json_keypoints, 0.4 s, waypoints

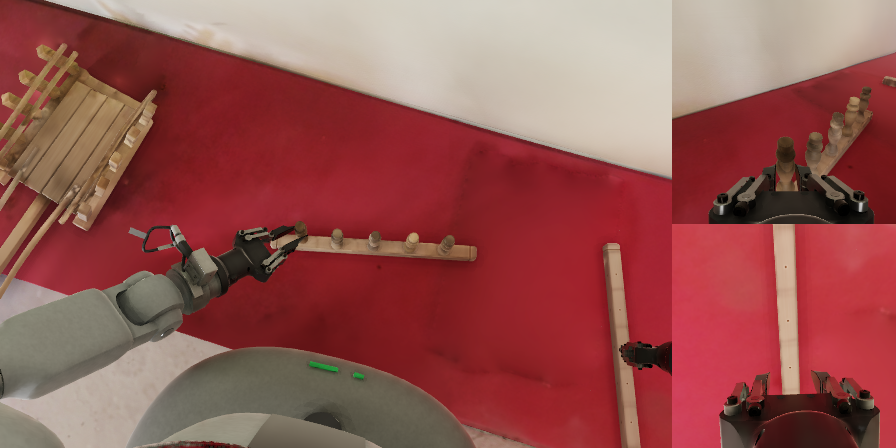R 377 -464 72, 17 4 -99, -27 96 0, 46. L 404 140 94, 69 -54 -48, -60 -80 3, 20. Camera 129 -10 1250, 26 8 -96, 29 -96 0
{"right": {"points": [357.0, -468.7, 190.0, 385.9, -495.4, 72.0, 368.3, -432.0, 71.7]}, "left": {"points": [321.2, 204.1, 151.7, 392.4, 123.6, 94.7, 416.4, 155.5, 93.7]}}

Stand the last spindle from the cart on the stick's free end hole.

{"right": {"points": [357.2, -468.7, 190.1, 385.9, -495.4, 72.0, 368.3, -432.0, 71.7]}, "left": {"points": [320.6, 203.0, 141.5, 398.8, 131.2, 84.7, 410.8, 147.1, 84.6]}}
